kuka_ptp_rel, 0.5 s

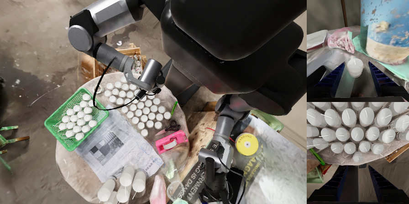R joints -68 -49 90 -135 -56 78 19, 153 -118 100, -1 -1 -100, -5 -100 1, 66. L joints -5 11 19 -107 -36 47 42, 438 536 226, 67 70 -25, 73 -69 1, 74. Camera 277 -3 869, -7 -6 -100, -65 76 0

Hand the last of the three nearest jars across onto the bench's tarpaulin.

R: PTP_REL {A1 0.00, A2 0.09, A3 0.00, A4 0.03, A5 0.00, A6 -0.12, A7 0.00}
R: GRIP(66.4)
L: PTP_REL {A1 5.57, A2 -0.59, A3 -4.83, A4 -11.08, A5 -0.50, A6 6.97, A7 -0.14}
L: GRIP(75.0)
